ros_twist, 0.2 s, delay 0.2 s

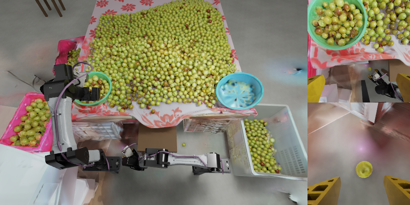R 118 221 64, 53 51 -68, 67 -74 -3, 59. L 278 348 683, 46 -2 -89, -1 -100 2, 94. Camera -137 6 1364, 48 1 -88, 2 -100 -1

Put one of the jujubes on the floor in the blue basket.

right_twist: {linear: {x: 0.034, y: 0.028, z: -0.068}, angular: {x: 0.01, y: 0.00, z: 0.02}}
right_gripper: {position: 0.058}
left_twist: {linear: {x: 0.000, y: 0.000, z: 0.000}, angular: {x: 0.00, y: 0.00, z: 0.00}}
left_gripper: {position: 0.094}
